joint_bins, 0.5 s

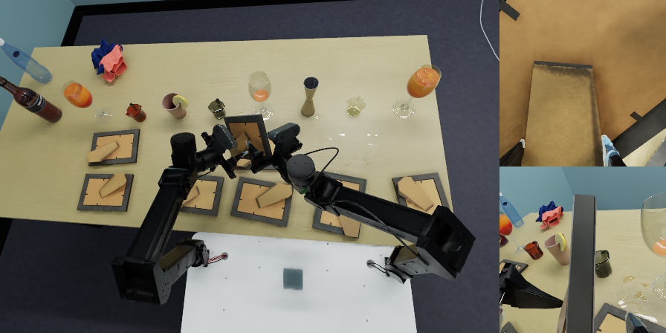R joints 57 93 57 29 14 27, 314 94 231, 73 67 -13, 56 -70 -44, 73. L joints -3 69 44 -14 41 33, 324 167 159, 54 -68 -49, -80 -59 -6, 52. Camera -14 11 943, 33 14 -93, 5 -99 -13

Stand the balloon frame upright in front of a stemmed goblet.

125 124 128 124 125 127 0 128 128 128 128 128 127 31
